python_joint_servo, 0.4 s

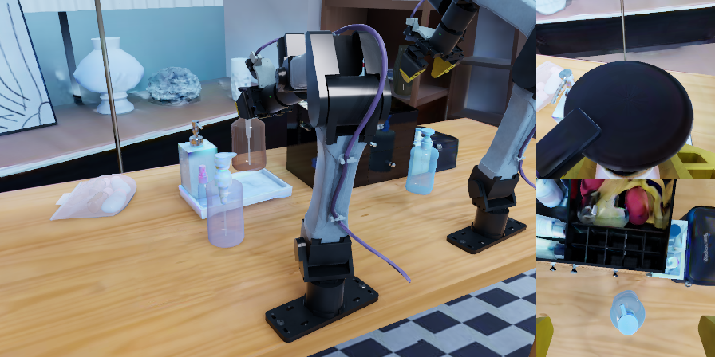R joints -13 77 98 -82 -6 -12, 277 -279 304, 49 -2 -87, 0 -100 2, 93. L joints -23 77 60 -12 -28 -12, 402 144 247, 89 13 -43, 12 -99 -4, 34. Camera -445 618 503, 78 -48 -41, -53 -85 0
right.servo_j([-0.232, 1.339, 1.708, -1.437, -0.097, -0.213])
right.gripper.move(0.093)
left.servo_j([-0.396, 1.339, 1.040, -0.208, -0.482, -0.205])
left.gripper.move(0.034)

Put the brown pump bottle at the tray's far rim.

left.servo_j([-0.519, 1.769, 1.347, -0.251, -1.021, -0.590])
left.gripper.move(0.000)
